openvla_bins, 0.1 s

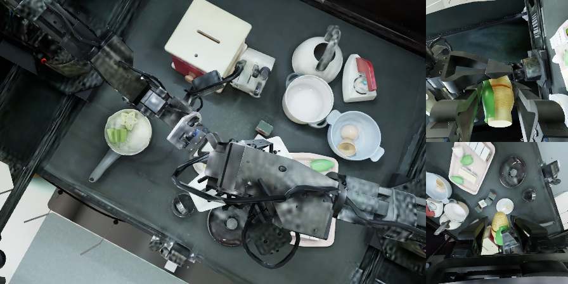R 44 53 487, 11 15 98, -88 47 3, 53. L 30 44 486, 79 61 -8, 14 -6 99, 39. Camera 717, 0 -12 -99

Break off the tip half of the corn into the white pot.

128 128 128 132 134 127 223 128 128 128 128 128 128 0
